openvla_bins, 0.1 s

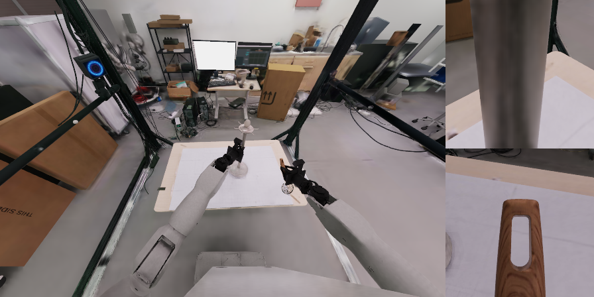R 342 109 697, -24 -43 87, 97 -20 17, 22. L 121 -4 771, 60 -42 68, 78 47 -41, 18. Base. Camera 826, 0 -65 -76

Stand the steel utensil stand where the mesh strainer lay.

128 128 128 128 128 128 0 116 129 126 129 124 124 0 128 128 128
